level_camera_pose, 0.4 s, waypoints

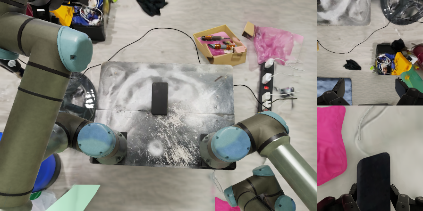R 436 1253 -97, -11 99 4, 29 0 96, 57. L -280 545 495, 2 86 51, -100 0 3, 87. Camera 981, -2 95 30, 100 2 0
R609813226489599504529500596057 L430636374502586551400500503087

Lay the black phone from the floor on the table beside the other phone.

R609809226489599504529500596017
